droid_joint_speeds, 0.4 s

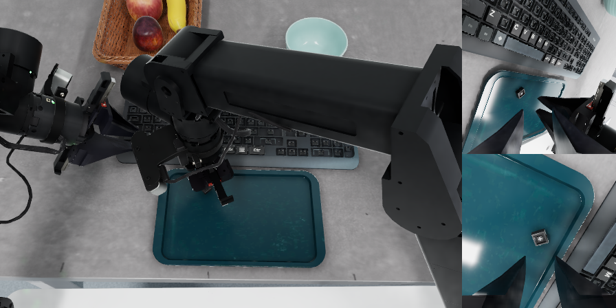R joints 56 125 105 -69 2 -56, 242 41 66, 1 -2 -100, 93 38 0, 24. L joints -6 83 49 -37 47 -39, 272 149 120, 15 -74 -66, 36 -58 73, 22. Camera -33 5 623, 48 0 -87, -1 -100 0

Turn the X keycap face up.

[0.00, 0.01, -0.05, 0.07, 0.00, -0.28, 0.74, 0.08, 0.06, 0.06, -0.21, 0.22, 0.46, 0.73]
